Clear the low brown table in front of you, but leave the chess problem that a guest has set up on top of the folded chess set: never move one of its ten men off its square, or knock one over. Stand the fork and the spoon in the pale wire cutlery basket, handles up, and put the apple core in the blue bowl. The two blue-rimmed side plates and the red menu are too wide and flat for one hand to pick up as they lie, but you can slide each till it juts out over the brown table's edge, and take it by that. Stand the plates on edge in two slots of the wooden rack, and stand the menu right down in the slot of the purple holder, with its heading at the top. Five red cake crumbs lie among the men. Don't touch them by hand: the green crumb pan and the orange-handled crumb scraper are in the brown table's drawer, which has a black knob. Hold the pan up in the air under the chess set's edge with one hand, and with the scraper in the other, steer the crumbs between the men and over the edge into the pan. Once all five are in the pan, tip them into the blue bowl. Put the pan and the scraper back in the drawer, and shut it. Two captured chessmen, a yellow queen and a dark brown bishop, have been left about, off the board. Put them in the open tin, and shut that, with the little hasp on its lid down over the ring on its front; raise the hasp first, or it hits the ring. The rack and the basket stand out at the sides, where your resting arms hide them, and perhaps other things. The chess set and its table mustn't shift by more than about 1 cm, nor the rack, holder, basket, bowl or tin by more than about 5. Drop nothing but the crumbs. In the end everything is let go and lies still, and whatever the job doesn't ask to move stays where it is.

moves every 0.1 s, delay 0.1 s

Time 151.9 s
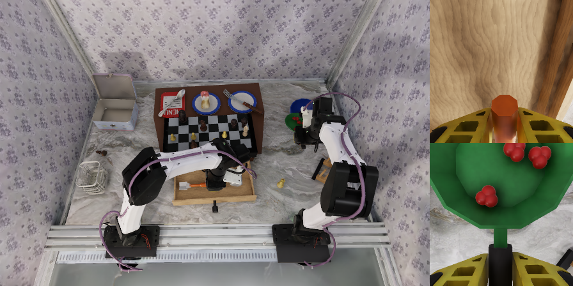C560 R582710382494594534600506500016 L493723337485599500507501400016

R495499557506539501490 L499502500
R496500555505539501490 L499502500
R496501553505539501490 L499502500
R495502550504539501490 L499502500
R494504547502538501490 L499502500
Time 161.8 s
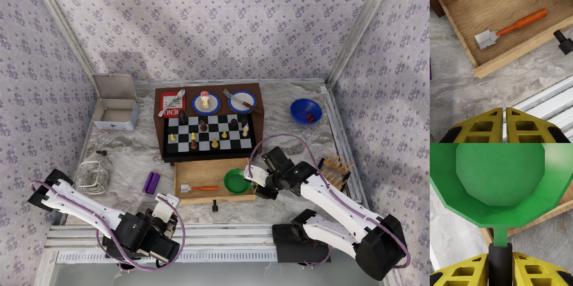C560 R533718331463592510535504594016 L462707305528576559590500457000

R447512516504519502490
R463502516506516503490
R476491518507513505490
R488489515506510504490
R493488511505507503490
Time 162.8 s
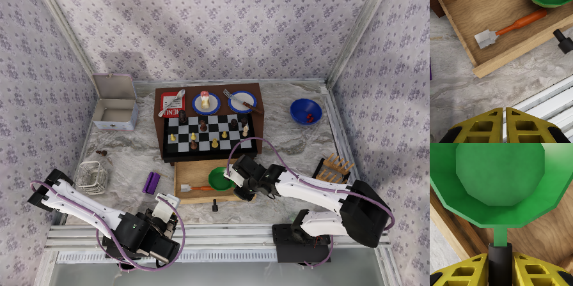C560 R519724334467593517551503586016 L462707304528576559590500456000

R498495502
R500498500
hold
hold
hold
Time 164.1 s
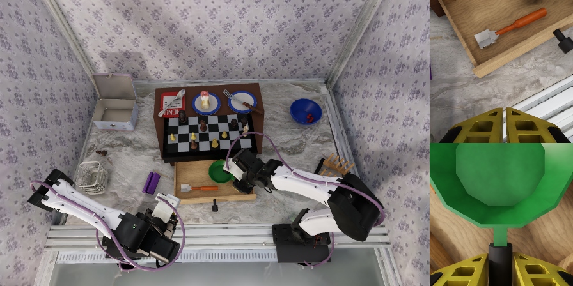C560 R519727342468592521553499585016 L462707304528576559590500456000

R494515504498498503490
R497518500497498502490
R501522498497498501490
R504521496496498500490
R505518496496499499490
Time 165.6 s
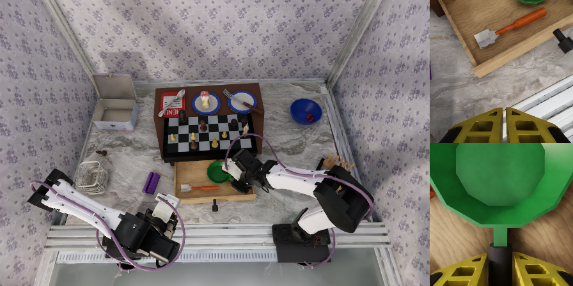C560 R517733344465592520551501586016 L462707304528576559590500456000

hold
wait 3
R501501499500500500514
R501501499500500500514
R501500499500500500513
hold
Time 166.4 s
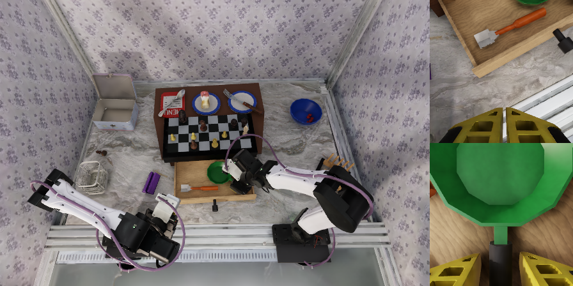C560 R517733344466592519551501586029 L462707304528576558590500456000

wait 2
R501485495499500500500
R502470490499500499500
R510459492498507500500
R515452499497513502500
R529459505495525502500 L525500499503493498500
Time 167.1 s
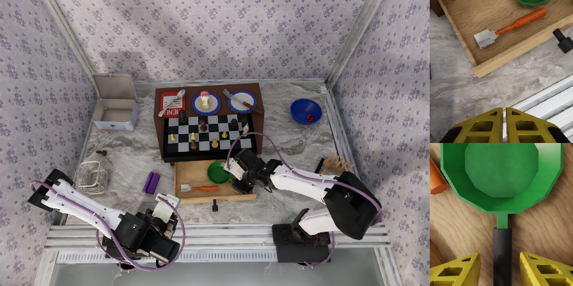C560 R519727343465592520552502585029 L462707304528576558590500456000

R543468508491533502500 L550501497505486496500
R554476506489539500500 L569507497508482494500
R557477504488541500500 L580510500509481489500
R558479500488541499500 L577517505509482486500
R560480498488541498500 L574521509509482485500
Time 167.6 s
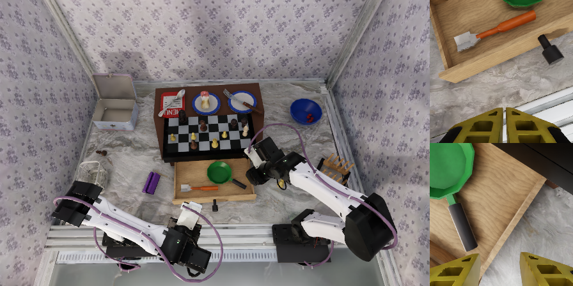C560 R536717347471592525582510556029 L479715303514572568595510470000

R561481493488541496500 L560526512508485486500
R562481489488541495500 L547528513507488488500
R564478486489541494500 L528524515506492490500
R567475485489541492500 L519521514504495492500
R569469483491540491500 L513511511504497493500
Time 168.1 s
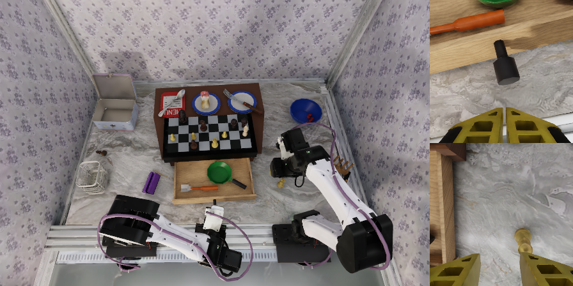C560 R559711347485596523599514505029 L496729306508567574599505485000

R570464482492540491500 L507504509504498495500
R572457482496538490500 L503501508504499498500
R571451483499536489500 L500500508504499499500
R569445484503533488500 L499500508504499500500
R566442486505530488500 L498499508504499501500
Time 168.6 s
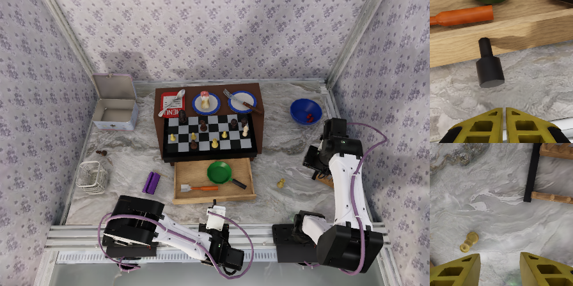C560 R587696346505596526589508454029 L499731306511566574599499486000

R544460487502519491500 L499499507503499501500
R522480488498509494500 L499500505
R505495488495502496500 L499500502
R502497490495501497500
R503497491495501497500
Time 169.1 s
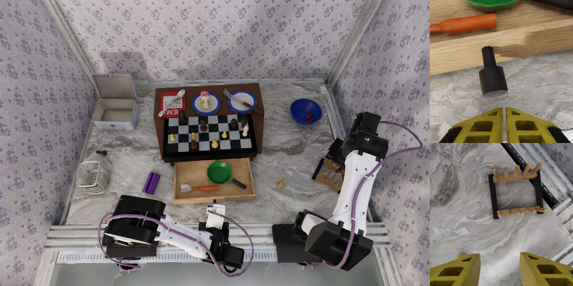C560 R601685345516594530577507437029 L499731308510564576599499487000

R503496492496501497500
R503496494497501497500
R502495497499500497500
R501496499
R500498500
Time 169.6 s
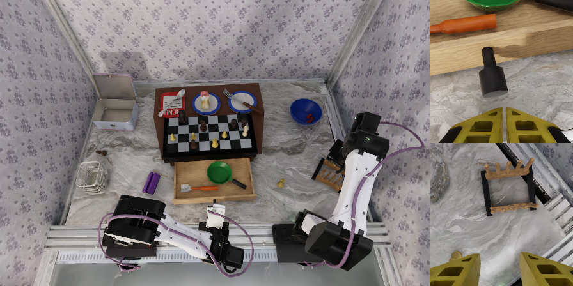C560 R601685342519595526577503436029 L499731308510564576599499487000

hold
hold
hold
L500500505
L500500511
L500500520
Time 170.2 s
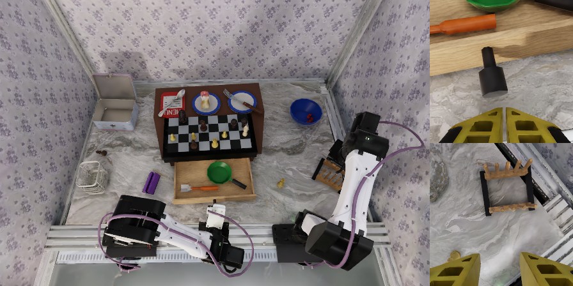C560 R602685342519595526577502436029 L499731309510564576599501486000

L501500527
L503497532500501497500
L505494537500501495500
L506490540500502494500
L508489541500502493500
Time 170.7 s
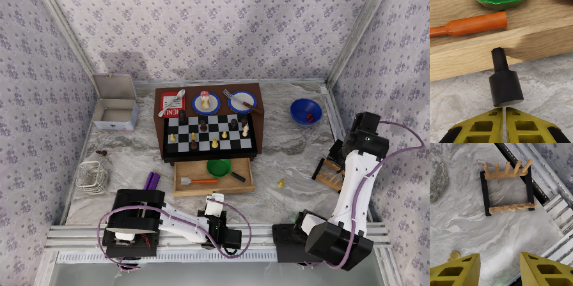C560 R601684342520594526577502436029 L496734320505564577599506488000

L509489541500503493500
L511489540500503493500
L512488540500503492500
L513488540501503491500
L513487538501503491500
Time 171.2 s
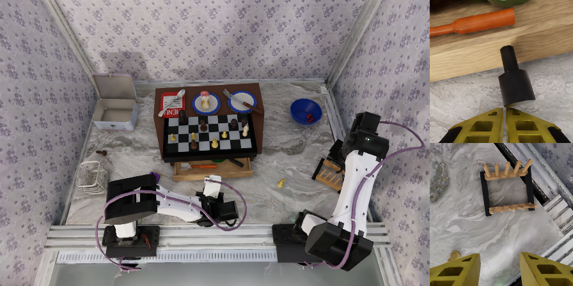C560 R601684342520594526577502436029 L493734337503565576599509489000

L515485536502503490500
L517484529502503489500
L517484523502503488500
L517484518503502488500
L517484517503502488500
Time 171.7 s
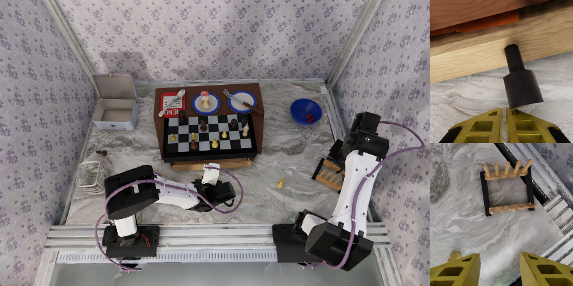C560 R601684342520594526577502436029 L491735347502566575599511488000

L517484513503501488500
L517484511503501488500
L517484508503500488500
L518484508503500487500
L517484508503500487500
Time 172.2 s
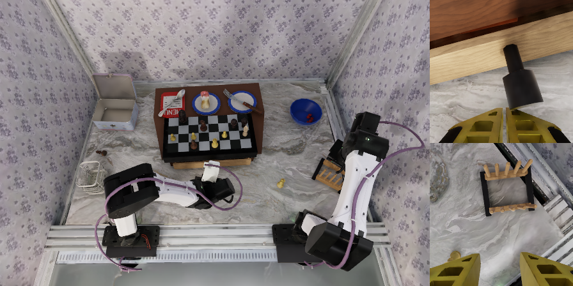C560 R601684342520594526577502436029 L491735349503566575598511487000

L517484508503500487500
L517484507503500488500
L516485506503500489500
L513487505503500491500
L509490504502500494500
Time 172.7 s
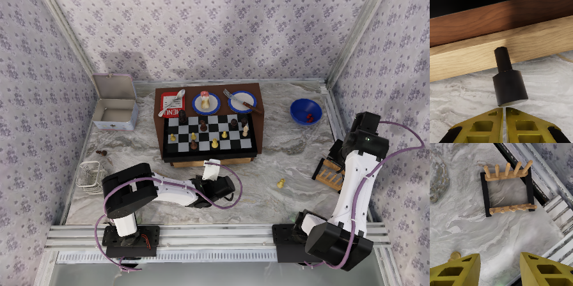C560 R602684343520594527577502436029 L494733351507565575599504487000

L504496502
L501498502
L500499502
L500499502
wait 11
L500496486
L501494471
L508479464499503502500
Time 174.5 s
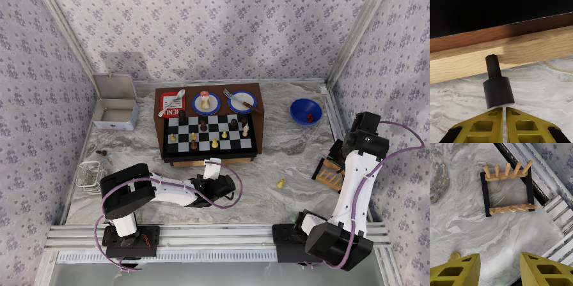C560 R602684343520594527577502436029 L496731351510564577599500487000

L511468461495507504500
L531478471489517508536
L547495479485526513536
L562516479483536517523
L568532476483544520500
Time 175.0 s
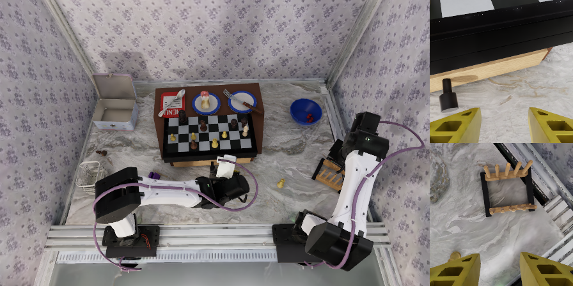C560 R602684342520594527577502436029 L514713346525561575596493474035

L567537474485548520500
L569532473487550516500
L570524471491552511500
L570520469494553508500
L566519469496551505500
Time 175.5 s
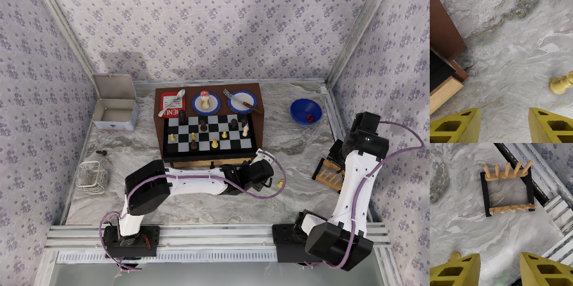C560 R602684342520594527577502436029 L541715347548570553574501432035

L566517470498550502500
L545518470497538502500
L524520470496527502500
L508522470494518503500
L505522472493513503500
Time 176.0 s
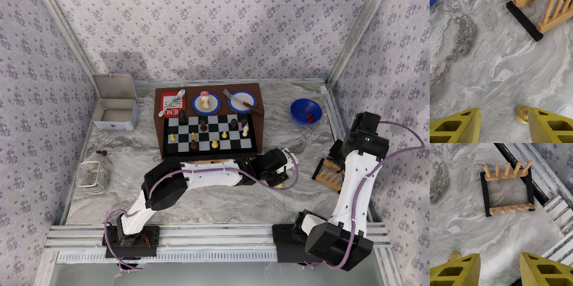C560 R602684342520594527577502436029 L559714347565568535543506410035

L503522474492511503500
L503523475492509504500
L502522477493508504500
L500520482494506503500
L499513487495504503500
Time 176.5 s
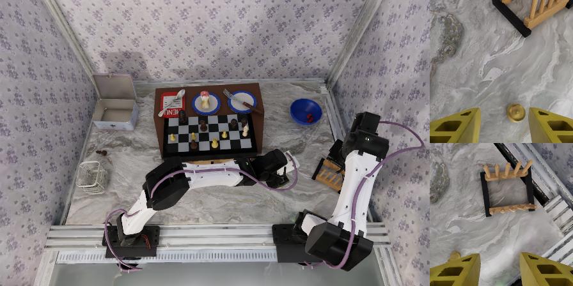C560 R602684342520594527577502436029 L560717344566569529537503407035

L498508490497503502500
L497506493498501502500
L496506496
L496505498
L496504500
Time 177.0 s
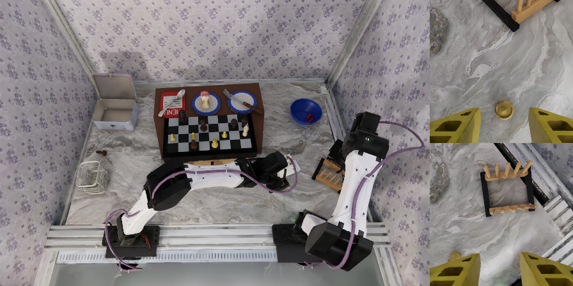C560 R602684342520594527577502436029 L560718341567570524533500406035

L497503501
L497502501
L498501501
hold
hold
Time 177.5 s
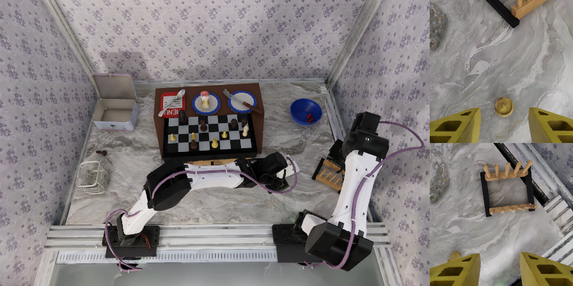C560 R602684342520594527577502436029 L560719341566571524533500406035

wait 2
L500511501497500509500
L500524501494500518500
L504528502493500522500
L503528502493500522500
L498522501495500516500
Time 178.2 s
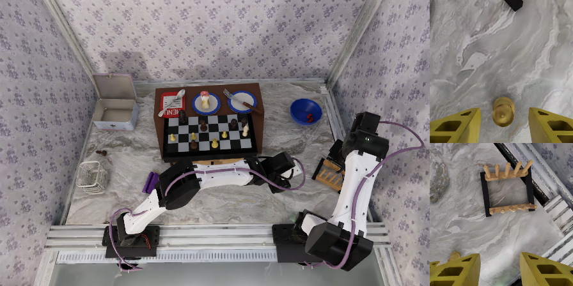C560 R602684342520594527577502436029 L562726342555581520533500406035

L497517500497500510500
L495508500499500505500
hold
L504494503
L504493502
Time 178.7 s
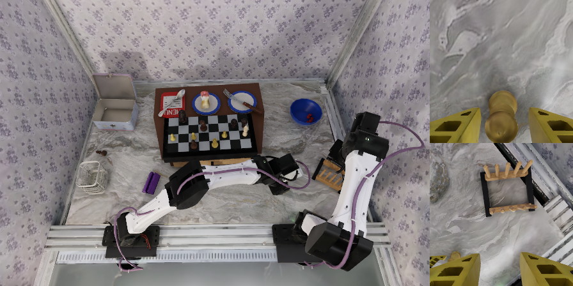C560 R602684342520594527577502436029 L561733341545588516533500406035

L504493503
L504494503
L504495502
L502498502
hold
L499503501
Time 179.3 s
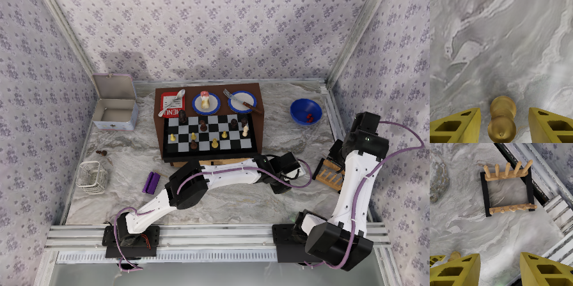C560 R602684342520594527577502436029 L562731342547587517533500406035

L499502501
hold
hold
hold
L500499500500500500465
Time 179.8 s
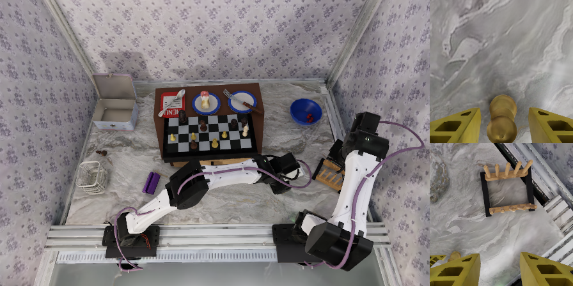C560 R602684342520594527577502436029 L562732342546587517533500406035

L500499500500500500465
L500499500500500500485
L500499500500500500484
L500499500500500500484
L499490499
L497480498
L486460498500499499490
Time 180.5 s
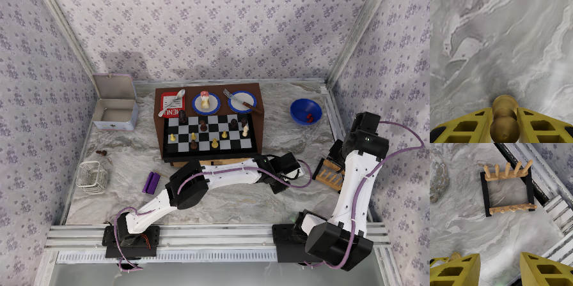C560 R602684342520594527577502436029 L562731342546587517533501406017

L475441498501499497490
L459423501503497493490
L449409503505496488490
L443408509506494485490
L444415515507493484490
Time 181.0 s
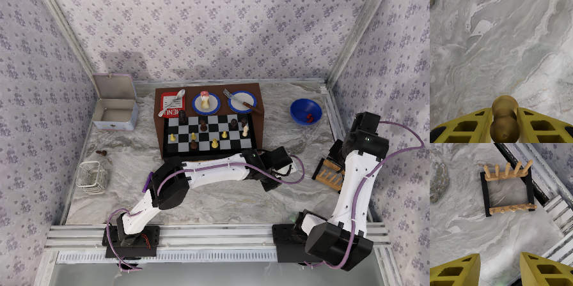C560 R602684342520594527577502436029 L549714340546587518535501406017

L444428517507492485490
L443437516506491487490
L439445517506490488490
L435449518505489489490
L429457520505488491490
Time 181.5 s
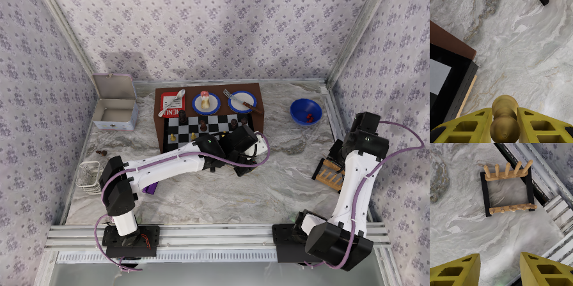C560 R602684342520594527577502436029 L525689346554579529546501411017

L426463520504487493490
R496495527503492499526 L422472519503486496490
R491490554506485497526 L421479518502486498490
R486486577510479496513 L420484518501486499490
R485481587513478495500 L420486516500486499490
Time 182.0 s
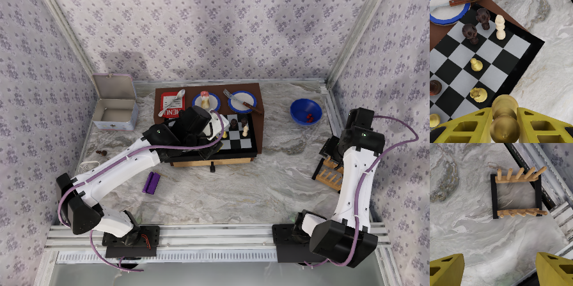C560 R598684350517594529583502444055 L495675358551573546566502425017

R479481587515479496500 L422489515499487499490
R473478584516479496500 L425491514499489499490
R465480582516479497500 L428497516498490499490
R461484580516479498500 L431501517498491499490
R455486576515480498500 L435504520498491499490
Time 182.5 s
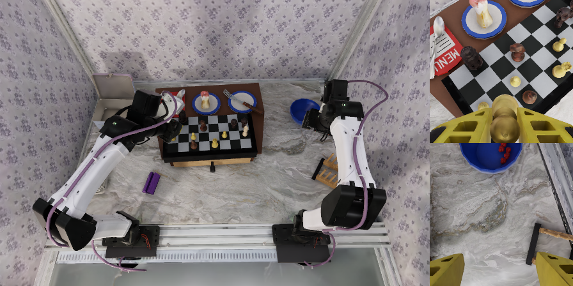C560 R587683380510590542596503471055 L462671370536573558584502445017

R451487574516480499500 L438504522498492499490
R445487571516480499500 L441509527498492499490
R442488568516480500500 L443512533497492499490
R437490563515481500500 L445514536498492499490
R434491560515481501500 L445513539499491499490
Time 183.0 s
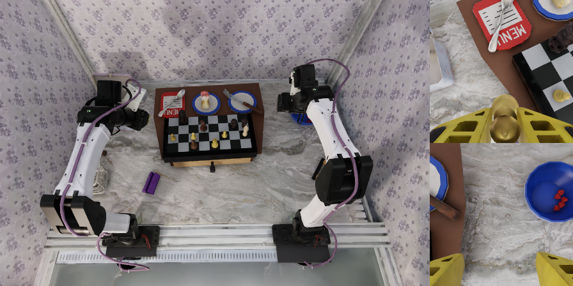C560 R565683403498584554600504498055 L431677383521579558594501465017

R431493554515481502500 L446514541499491500490
R429494551515482502500 L446514544499490500490
R426495545515482503500 L448516545499491501490
R423495542515482503500 L449520544498490501490
R420496536515482504500 L453526541495490502490
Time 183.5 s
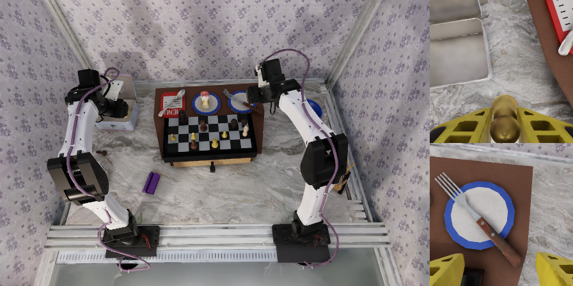C560 R537687418483578560597504523055 L407688399510585552598499483017

R419497533515483504500 L456532539493490503490
R418498527515483505500 L462539536489491503490
R417500523514483505500 L466545532486491502490
R418501517514483505500 L479531517489493501490
R417502514513483505500 L490516501493495499490
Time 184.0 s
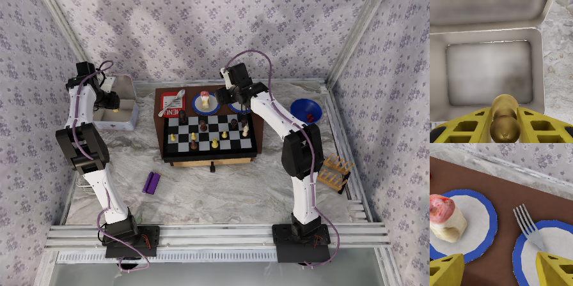C560 R506692424467571562589503545055 L391704418501590543600502493017

R443498512511488505500 L498500490496497499490
R467493513509494505500 L499492493
R489489514507498504500 L498491496
R496487515507500504500 L498491497
R497489514506500503500 L499491497
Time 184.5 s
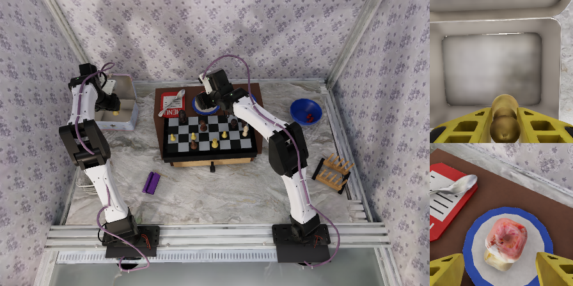C560 R488695423457567561583502556055 L390708417500593537600502495017

R497489514505500503500 L499492498
R498492512504500502500 L500492498
R500495509503500502500 L501492499
R502501505 L501492500
R501504502 L501493500
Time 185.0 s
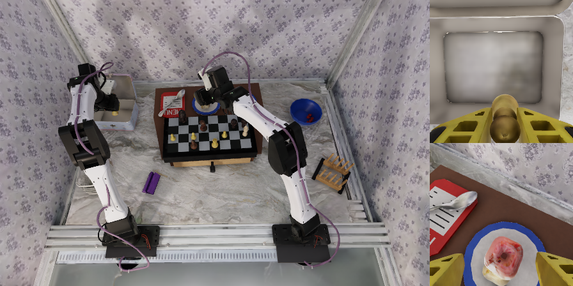C560 R487691426455562564582501557055 L389708417500593536600501497017

R500506500 L501494500
R499505498 L501497500
R500503498
R500502498 L501502500
R500502498 L501503500
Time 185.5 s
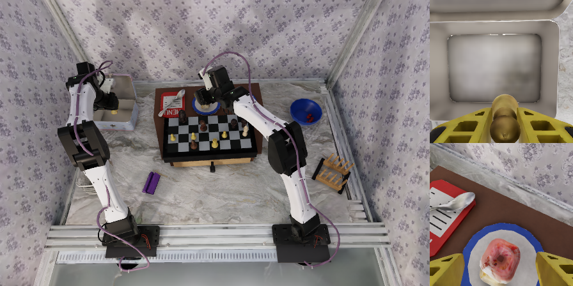C560 R487692427455562564582501557055 L389706417500593538600502497017

R500502498 L501503500
R500502498 L501503500
R500502498 L501503500
R500502499 L501503500
R500502498 L501503500
R500502499 L501503500
R500501499 L501502500
R501501499 L501502500
L501502500
L501502500
L500502500
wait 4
R502510500492501495500 L503511500496501500490
R504521502485501490500 L505521500491501500490
R503525505483501489500 L505530503490501500490
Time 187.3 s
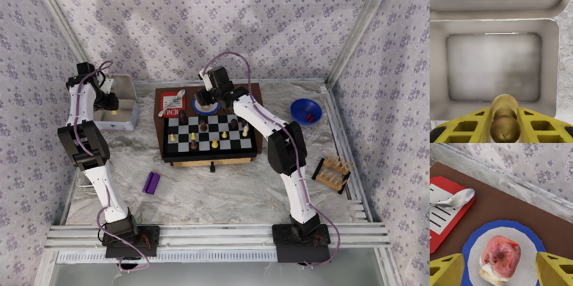C560 R487693427456564563582501557055 L389706416500593537600501497017

R505531502483501489500 L502540505490500500490
R508532497485501490500 L503546506491500501490
R509528496490501493500 L502546508493500501490
R509519496493501495500 L501544510496500502490
R508510498496501497500 L499545511497500502490
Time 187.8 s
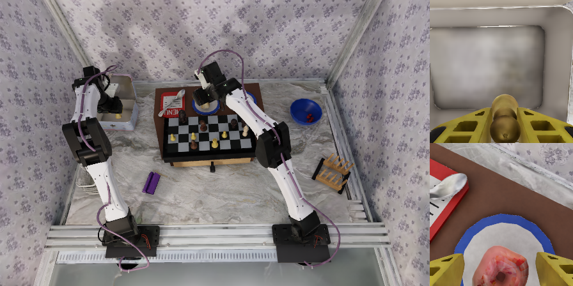C560 R485700430462575554583502556055 L390716418502595531600499495017

R507507499497501498500 L499542510497499502490
R506506500498501498500 L499538509497499502490
R506506500498501498500 L500530506497499502490
R506506500498501498500 L500524504497499502490
R506506500 L500521503497499502490
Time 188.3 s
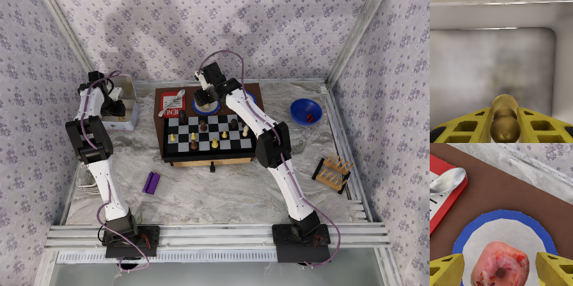C560 R486701429463576553583502556055 L390723420502595531600499495017

R505505501 L500521502497499502490
R503504500 L500521501496500502490
R501503500 L500521501496500502490
R499502500 L500518500496500502490
L499510501
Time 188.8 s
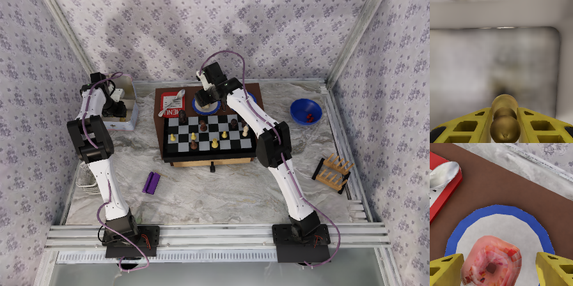C560 R487702429464577552583502556055 L391727421502596529600499495017

L498500502
R499498501 L498497502
R499496501 L498497502
R499496501 L498497502
R498496501 L499497502
R498496501 L499497502
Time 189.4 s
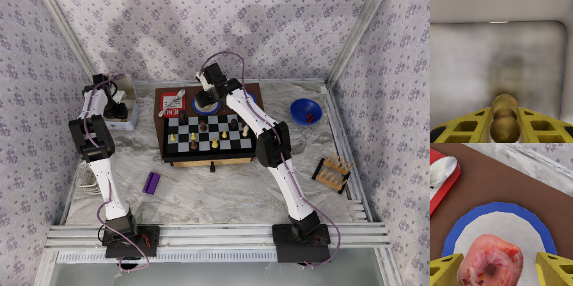C560 R487703429464578551583502556055 L391729420501596527600501496017

R499496500 L500498502
R499498500 L500498502
hold
hold
hold
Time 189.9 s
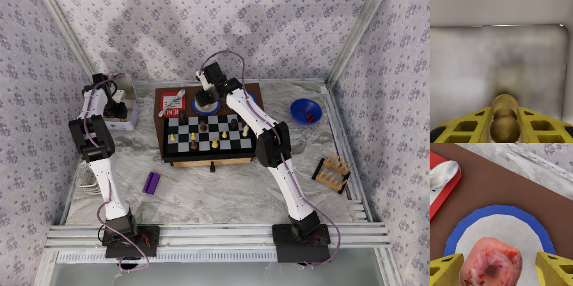C560 R487702430464578552583502556055 L390729421500596528600501496017

hold
R500500500500500500460 L501500499500500499515
R500500500500500500460 L501500499500500499515
R500500500500500500477 L501500499500500499513
R500500500500500500477
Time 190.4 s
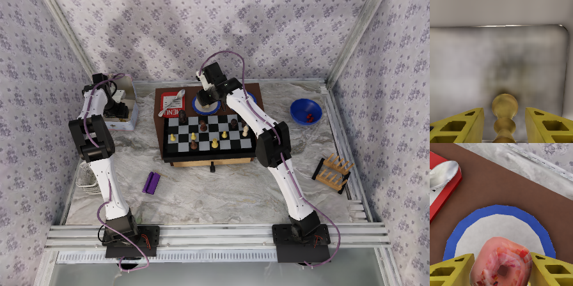C560 R487702430464578552583502556038 L390729421500596528600501496030

R500500500500500500477
hold
R500490500503500502490 L499483493
R500480499505500504490 L498466486499499499500
R504463497505501504490 L498450482
R509445496505501504490 L500433480
R531446505504506504490 L494428475503491499509
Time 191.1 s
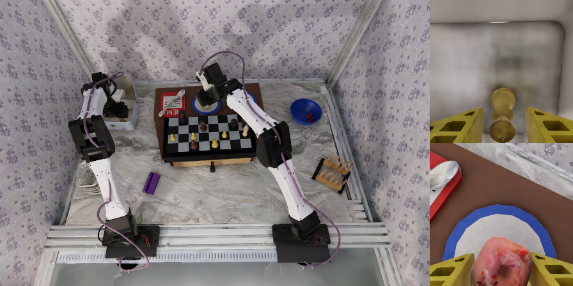C560 R487702429464577552583502556038 L391725420501596526600501496030

R552451515504512504490 L490431470504483499509
R574472520501516503490 L485445462503473497505
R585482521500519502490 L482463457501466496500
R585483516501519503490 L481483454498462495500
R579477514504518504490 L480493455498460496500
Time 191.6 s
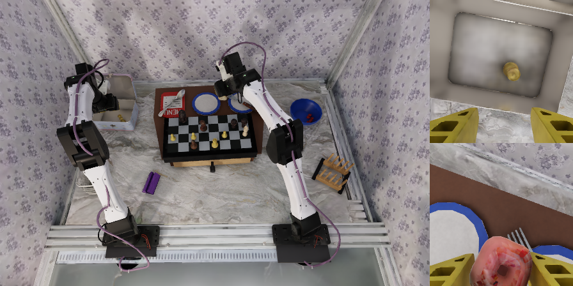C560 R510697436472579555591502542038 L387706412497595532598496520039

R575470511508517505490 L479499458498459497500
R575466511510517505490 L478500462500458498500
R577466508511517504490 L478504464500458500500
R578468506512516504490 L478509462500458500500
R578474501511516503490 L480516460498458500500
